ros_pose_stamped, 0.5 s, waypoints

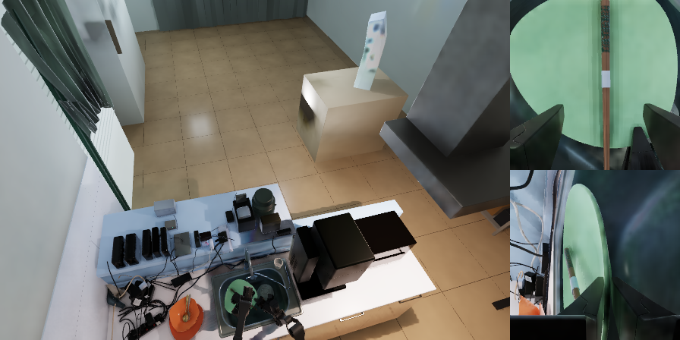R 490 -22 -5, 72 63 -30, -12 -32 -94, 3. L 475 74 110, 41 7 -91, 62 -75 22, 55. Camera -65 126 2064, 64 -16 -75, -25 -97 0
right_pose: {position: {x: 0.4896, y: -0.0221, z: -0.0048}, orientation: {x: -0.759, y: 0.272, z: -0.287, w: 0.518}}
right_gripper: {position: 0.0030}
left_pose: {position: {x: 0.4746, y: 0.0745, z: 0.1100}, orientation: {x: 0.913, y: 0.350, z: 0.206, w: 0.043}}
left_gripper: {position: 0.0546}

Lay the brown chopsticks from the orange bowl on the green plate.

right_pose: {position: {x: 0.4897, y: -0.0217, z: -0.0081}, orientation: {x: -0.763, y: 0.273, z: -0.285, w: 0.512}}
right_gripper: {position: 0.0000}
left_pose: {position: {x: 0.4721, y: 0.0775, z: 0.1178}, orientation: {x: 0.913, y: 0.351, z: 0.205, w: 0.043}}
left_gripper: {position: 0.0558}
